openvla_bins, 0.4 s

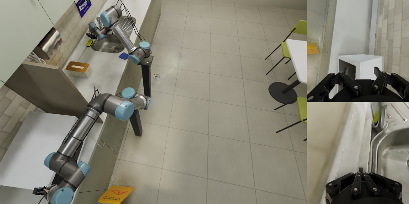R -790 -814 1902, -42 7 91, 89 23 39, 0. L -593 497 839, -69 29 67, -72 -39 -58, 88. Camera 1293, 0 -49 -87

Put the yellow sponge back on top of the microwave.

127 133 126 125 128 128 1 128 128 128 128 128 128 255
